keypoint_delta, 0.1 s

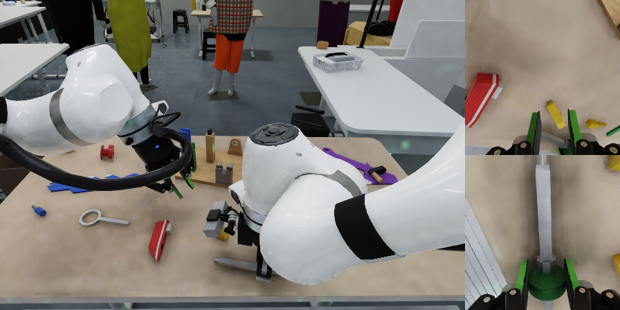R 82 535 303, 3 100 -1, 19 0 98, 40. L -108 445 449, 38 92 0, 73 -30 62, 32. Camera 557, 1 61 80, 100 -2 0

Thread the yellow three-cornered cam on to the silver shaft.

R500500500508500539492500461 L515506495498501485512492481
